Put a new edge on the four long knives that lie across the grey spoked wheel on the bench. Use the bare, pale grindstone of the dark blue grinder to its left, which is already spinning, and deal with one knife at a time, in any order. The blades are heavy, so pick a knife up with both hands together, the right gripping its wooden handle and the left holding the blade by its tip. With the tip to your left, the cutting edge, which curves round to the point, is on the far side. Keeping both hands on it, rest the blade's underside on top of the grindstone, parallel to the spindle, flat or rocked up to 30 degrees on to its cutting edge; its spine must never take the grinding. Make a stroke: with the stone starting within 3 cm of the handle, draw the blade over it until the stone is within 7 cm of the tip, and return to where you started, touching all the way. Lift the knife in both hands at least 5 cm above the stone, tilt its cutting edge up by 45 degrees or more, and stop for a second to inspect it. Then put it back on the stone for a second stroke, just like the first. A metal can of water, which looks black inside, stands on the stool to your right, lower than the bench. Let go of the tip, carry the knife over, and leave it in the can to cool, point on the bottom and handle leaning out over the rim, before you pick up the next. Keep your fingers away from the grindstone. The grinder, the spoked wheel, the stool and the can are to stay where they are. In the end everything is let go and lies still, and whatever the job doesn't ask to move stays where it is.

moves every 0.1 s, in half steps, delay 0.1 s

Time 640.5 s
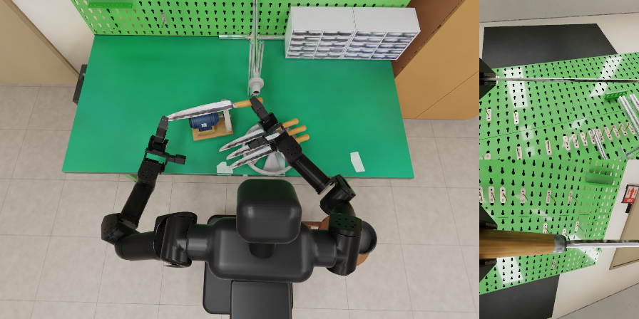C571 R514746401442450565512417446030e592755293 L423747379534441573485573567002e401746258

R503462470532500505490 L514460479534500505498
R500474478522500504490 L511472485524500504498
R495488487512498501490 L509484493512502503498
R492498495 L506492499
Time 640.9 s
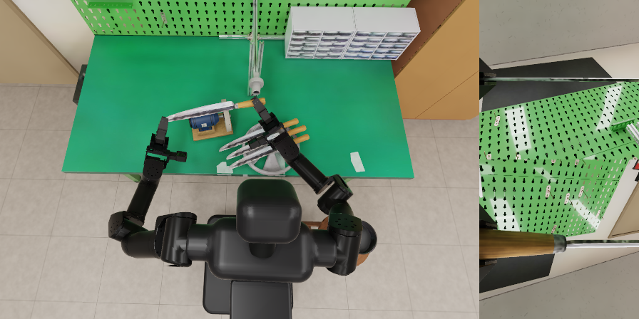C571 R515740397445437555514428432030e590755294 L425741375536430562482560578002e404749260

R492500497 L506496501
R492500497 L506496499
R492500495 L506496499
R492500495 L506496499
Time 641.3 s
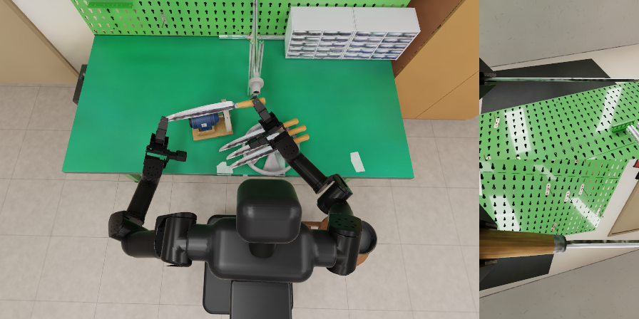C571 R515740397445437555514428432030e590755294 L425741375537430561482560578002e404749260

R492500495 L506496499
R492500495 L506496499
R494500495 L506496501
R494500495 L506496501
